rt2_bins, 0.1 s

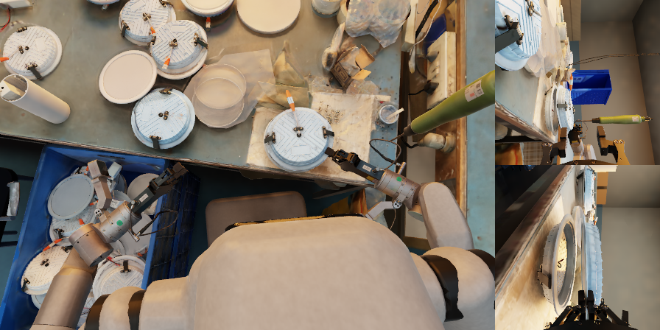R 260 -188 74, 61 78 -16, 9 13 99, 3. L 252 193 118, 58 -82 -1, 0 0 100, 39. Camera 127 42 778, 18 -2 -98, -12 -99 0

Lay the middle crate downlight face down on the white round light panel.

0 129 129 125 127 129 128 255 128 128 127 128 128 128 109
